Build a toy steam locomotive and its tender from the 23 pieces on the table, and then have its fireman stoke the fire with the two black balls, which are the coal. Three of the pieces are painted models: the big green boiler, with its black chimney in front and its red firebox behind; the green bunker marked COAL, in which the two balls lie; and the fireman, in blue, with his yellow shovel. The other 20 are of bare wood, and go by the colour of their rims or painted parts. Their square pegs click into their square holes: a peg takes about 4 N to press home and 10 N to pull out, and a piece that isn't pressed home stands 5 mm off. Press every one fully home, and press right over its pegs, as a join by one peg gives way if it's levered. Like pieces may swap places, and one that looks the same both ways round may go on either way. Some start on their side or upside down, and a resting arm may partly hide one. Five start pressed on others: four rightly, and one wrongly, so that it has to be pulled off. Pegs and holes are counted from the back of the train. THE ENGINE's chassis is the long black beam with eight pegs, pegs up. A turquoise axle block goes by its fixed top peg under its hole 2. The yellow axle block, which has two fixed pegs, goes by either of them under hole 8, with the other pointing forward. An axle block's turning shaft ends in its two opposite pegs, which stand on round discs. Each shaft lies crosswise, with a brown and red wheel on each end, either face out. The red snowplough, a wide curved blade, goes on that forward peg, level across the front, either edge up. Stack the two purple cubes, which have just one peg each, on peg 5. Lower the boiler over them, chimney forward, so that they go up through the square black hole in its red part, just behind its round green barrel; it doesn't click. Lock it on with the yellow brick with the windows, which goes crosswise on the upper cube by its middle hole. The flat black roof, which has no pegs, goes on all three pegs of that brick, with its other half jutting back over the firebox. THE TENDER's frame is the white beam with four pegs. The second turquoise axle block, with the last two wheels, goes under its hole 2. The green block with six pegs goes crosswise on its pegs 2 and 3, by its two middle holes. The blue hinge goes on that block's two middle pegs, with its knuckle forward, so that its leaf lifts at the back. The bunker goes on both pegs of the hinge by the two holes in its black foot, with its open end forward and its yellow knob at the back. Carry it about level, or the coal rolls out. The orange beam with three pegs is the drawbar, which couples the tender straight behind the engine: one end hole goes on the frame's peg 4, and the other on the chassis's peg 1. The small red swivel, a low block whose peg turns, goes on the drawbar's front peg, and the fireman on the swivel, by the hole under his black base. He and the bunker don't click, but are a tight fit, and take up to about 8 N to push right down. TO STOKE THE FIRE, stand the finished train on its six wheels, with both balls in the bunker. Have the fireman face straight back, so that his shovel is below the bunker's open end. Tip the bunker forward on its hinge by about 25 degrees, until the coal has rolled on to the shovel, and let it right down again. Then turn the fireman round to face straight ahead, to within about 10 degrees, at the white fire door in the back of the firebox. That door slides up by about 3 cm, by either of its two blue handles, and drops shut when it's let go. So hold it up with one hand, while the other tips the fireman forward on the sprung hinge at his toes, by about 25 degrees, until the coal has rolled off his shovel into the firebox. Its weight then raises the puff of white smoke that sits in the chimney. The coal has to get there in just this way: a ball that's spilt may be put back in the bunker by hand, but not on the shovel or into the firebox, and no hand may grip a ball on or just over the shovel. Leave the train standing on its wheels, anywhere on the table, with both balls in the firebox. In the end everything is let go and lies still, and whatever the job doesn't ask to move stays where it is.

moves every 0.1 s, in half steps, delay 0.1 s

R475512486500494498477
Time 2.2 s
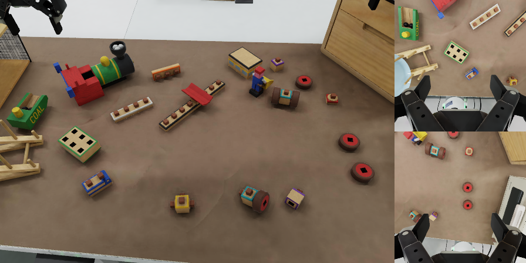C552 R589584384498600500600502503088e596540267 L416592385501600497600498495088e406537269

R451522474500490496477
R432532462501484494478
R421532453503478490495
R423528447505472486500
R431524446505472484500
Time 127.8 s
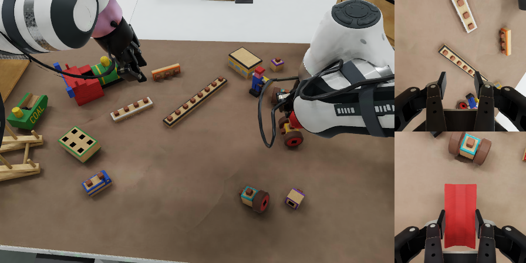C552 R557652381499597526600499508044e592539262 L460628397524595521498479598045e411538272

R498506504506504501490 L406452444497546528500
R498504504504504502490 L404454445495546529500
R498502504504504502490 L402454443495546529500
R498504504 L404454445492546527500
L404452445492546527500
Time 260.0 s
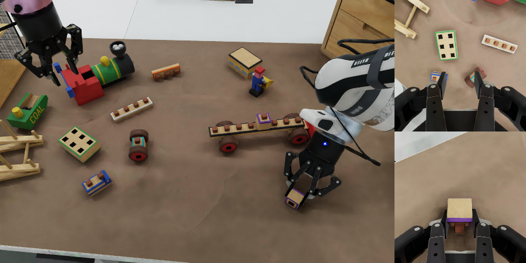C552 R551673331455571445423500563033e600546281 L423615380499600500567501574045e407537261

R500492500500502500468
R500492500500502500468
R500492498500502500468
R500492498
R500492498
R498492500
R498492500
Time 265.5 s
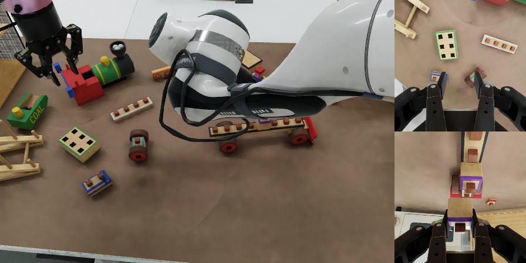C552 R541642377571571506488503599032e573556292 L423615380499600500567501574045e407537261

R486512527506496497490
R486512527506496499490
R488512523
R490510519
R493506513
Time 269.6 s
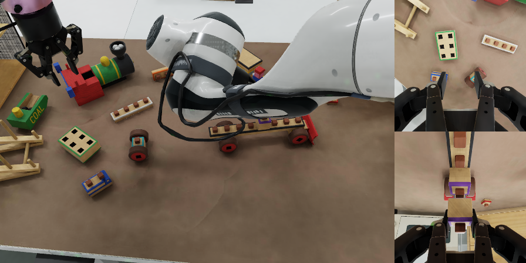C552 R540644380571570509488500599032e572558294 L423615380499600500567501574045e407537261

R496508500
R498508502
R498508502
R498508502
R498506502
R498506502
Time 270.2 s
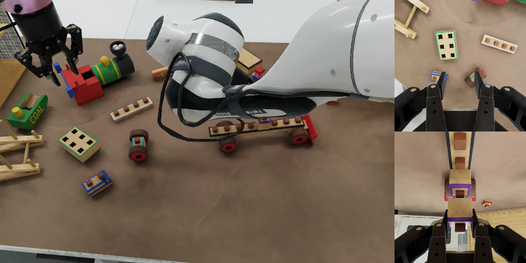C552 R540645380571570508488501599032e571559294 L423615380499600500567501574045e407537261

R498506502
R498506502
R498508500
R500506500
hold
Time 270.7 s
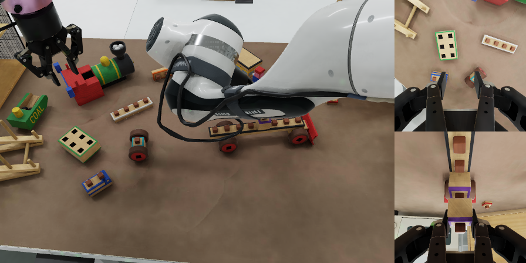C552 R539646380571570508488501599032e571559295 L423615380499600500567501574045e407537261

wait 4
R502500500
hold
R502502500
R502504500
R502504500
R502506500
R502508500
R502508500
R502508500
R502508500
R500506500
R500504500
hold
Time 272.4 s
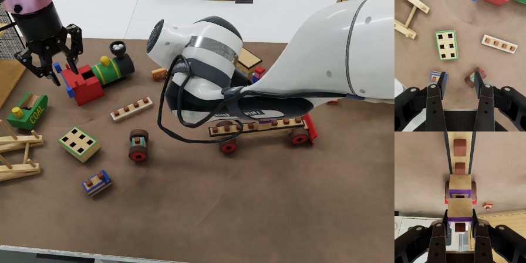C552 R539647380571570507489501599032e571560295 L423615380499600500567501574045e407537261

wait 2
R498512500501498506490
R494524501501500510490
R494532499499500512490
R492540499499500512490
R494542497499500512490
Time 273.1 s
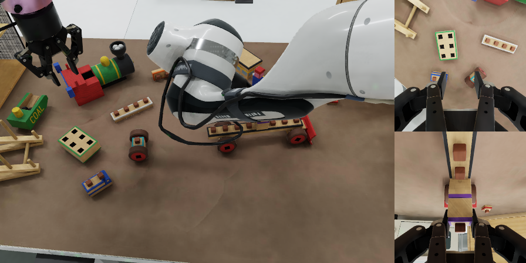C552 R538649380569572508488501599032e571560295 L423615380499600500567501574045e407537261

R492552497497500514490
R492552497497500514490
R492552497495500513490
R492552497495502513490
R492552497495502511490
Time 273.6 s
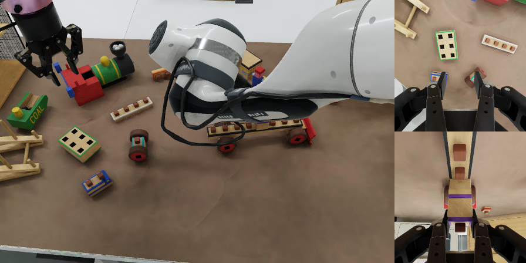C552 R538649380568573509488499599032e572559294 L423615380499600500567501574045e407537261

R492552497495502511490
R498534498496502504490
R504514500498502500490
R504514500
R504514500
R504514500
R504514500
R504514500
R504514500
R504514500
R504514500
R504514500
R504514500
R504514500
R504514500
R504514500
R502506500
R500500500500500500490
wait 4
R500500500500500500514
R500500500500500500514
R500500500500500500514
R500500500500500500509
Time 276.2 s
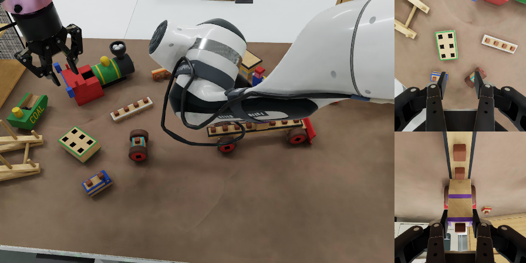C552 R538649380568573509488499599041e572559294 L423615380499600500567501574045e407537261

hold
R500496502
R500496502
R500496502
R500496502
R500496502
R498496502
R498496500
R498496500
R498496502
R500496502
R500496502
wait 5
R502460500
R502420500
R488416497505502510500
R473428492510506521500
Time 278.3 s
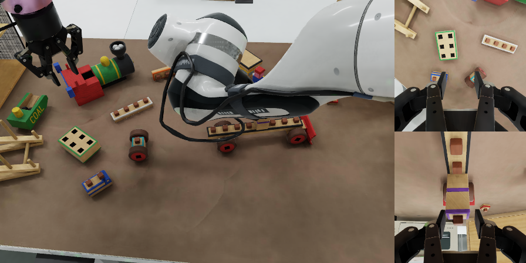C552 R538644381567573510488498599045e573558293 L423615380499600500567501574045e407537261

R450460483515510533539
R434486480518512543539
R420504477518514545539
R413510472518514543525
R431512472513514533511
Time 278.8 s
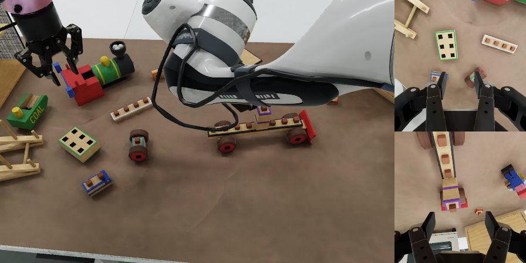C552 R526635382551584516494485599079e575553288 L423615380499600500567501574045e407537261

R429512472511514531500
R423514473509514533500
R419514475509514533500
R415514474509514533500
R411512474509514531500
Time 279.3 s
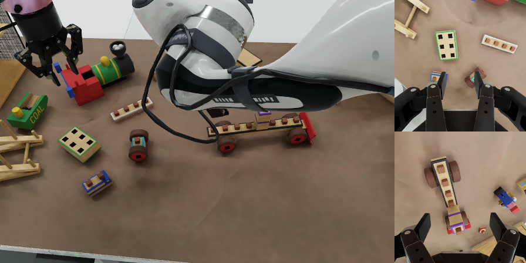C552 R510636380535591521504476597085e575551285 L423615380499600500567501574045e407537261

R407512472509514531500
R432512476504510524500
R429514474504510524500
R424516477504510524500
R409518476505512528500
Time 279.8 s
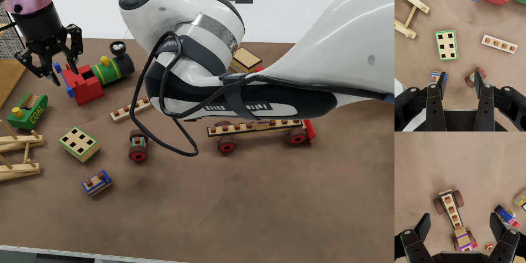C552 R495636378520594526513471595085e574551285 L423615380499600500567501574045e407537261

R428520479502510522500
R424524479500510524500
R418526481500512526500
R406528481501512528500
R424526481498510522500
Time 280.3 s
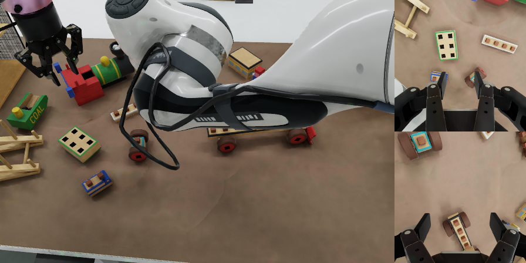C552 R481636376508595530522469592085e572552285 L423615380499600500567501574045e407537261

R418526481498510522500
R412524486498512526500
R400524487501512530500
R419522491500510522500
R417524492500510522500
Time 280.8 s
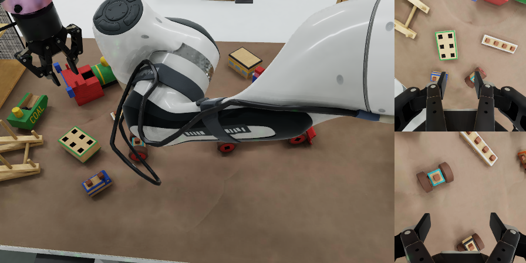C552 R467638372495594532531471590085e570554286 L423615380499600500567501574045e407537261

R411524496500510524500
R399526497503512528500
R420526501502510522500
R418530504502510524500
R412530504502510526500
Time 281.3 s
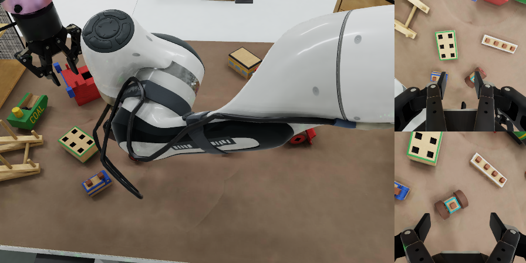C552 R452639369482592534540476589085e566557288 L423615380499600500567501574045e407537261

R406530505505512530500
R400536501503514534500
R396542500503514536500
R410540500503512532500
R412546502503512536500
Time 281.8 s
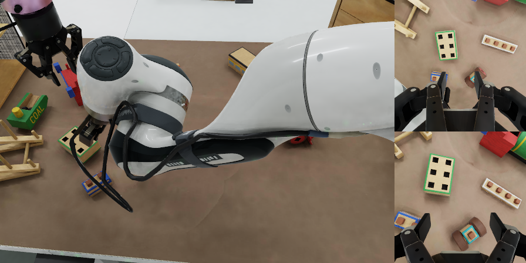C552 R436642368465586537549483585085e562561291 L423615380499600500567501574045e407537261

R416548502502512538500
R434542504501510530500
R446550505501510530500
R452548506501510528500
R458550506501510528500
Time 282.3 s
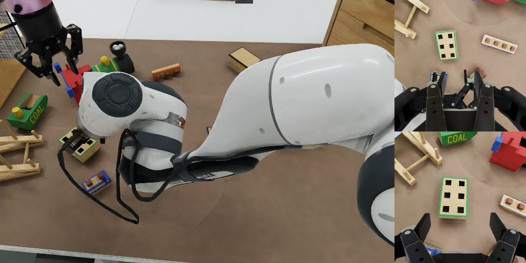C552 R424648367450577540556494582085e556567293 L423615380499600500567501574045e407537261

R466544503500508520500
R476542502499504512500
R482538504501504506500
R486534505
R489534507
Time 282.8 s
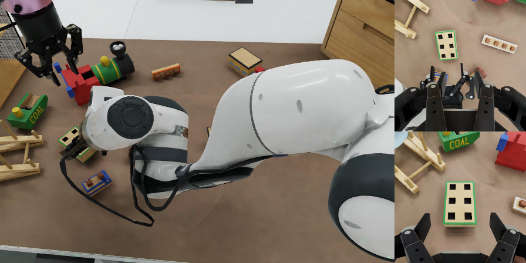C552 R421654367443571541559501580085e552571293 L423615380499600500567501574045e407537261

R488534505
R488536505
R490536505
R490532505
R490526505
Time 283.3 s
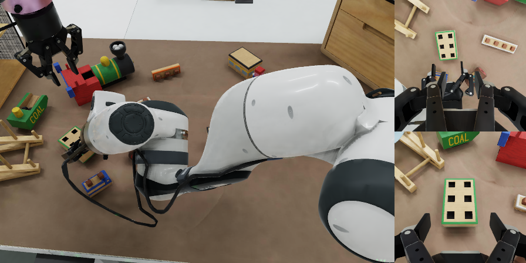C552 R420657367443571542560501580085e551572293 L423615380499600500567501574045e407537261

R490520505
R490516505
R490516503
R490516503
R492512501
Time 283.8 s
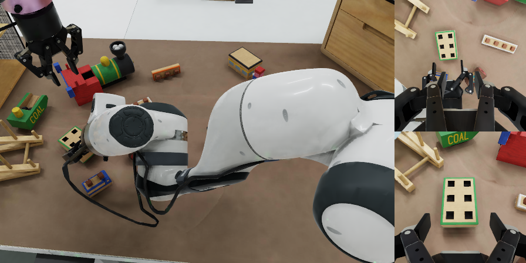C552 R420659368443571542560500580085e550573294 L423615380499600500567501574045e407537261

R496506502
hold
R502498502
R502496502
hold
